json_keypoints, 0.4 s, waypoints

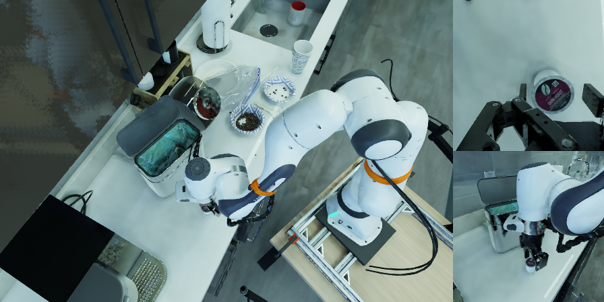R 331 423 43, -2 -2 -100, -99 -14 2, 70. Camera 49 576 1105, 35 -30 -89, -65 -76 0
{"arm": {"points": [333.2, 425.0, 163.4, 375.9, 429.1, 42.6, 286.9, 416.3, 44.3]}}

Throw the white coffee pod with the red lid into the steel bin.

{"arm": {"points": [334.4, 426.0, 155.5, 363.6, 429.7, 35.4, 304.4, 421.7, 35.6]}}
